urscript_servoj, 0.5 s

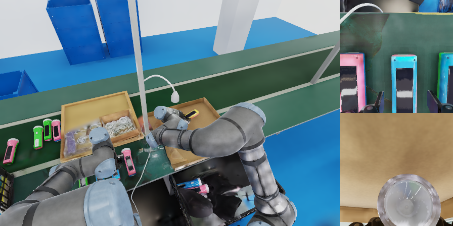R joints -50 -129 -92 -49 42 -90, 723 -139 66, 47 -58 -66, 77 64 0, 44. L joints -71 -83 -140 -43 91 -183, 374 295 66, 6 3 -100, -36 93 1, 60. Camera -98 24 962, 70 -4 -72, -4 -100 1
servoj([-0.8797, -2.2566, -1.6019, -0.8627, 0.7258, -1.5700]) # right
rq_move(127) # right
servoj([-1.2450, -1.4482, -2.4462, -0.7496, 1.5865, -3.1853]) # left
rq_move(81) # left

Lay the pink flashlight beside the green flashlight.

servoj([-0.8696, -2.2419, -1.6226, -0.8273, 0.7471, -1.6094]) # right
rq_move(245) # right
